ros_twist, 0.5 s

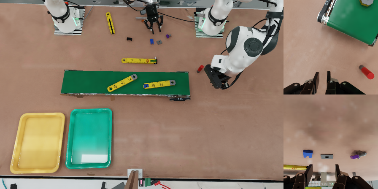R 72 125 52, 72 30 -63, -36 93 3, 48. L 499 428 162, -1 0 -100, -91 -41 1, 20. Camera 865 19 1036, -32 1 -95, -1 100 1

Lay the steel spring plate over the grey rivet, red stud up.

right_twist: {linear: {x: 0.017, y: 0.008, z: -0.014}, angular: {x: -0.01, y: -0.01, z: 0.01}}
right_gripper: {position: 0.049}
left_twist: {linear: {x: 0.000, y: 0.000, z: 0.000}, angular: {x: 0.00, y: 0.00, z: 0.00}}
left_gripper: {position: 0.020}
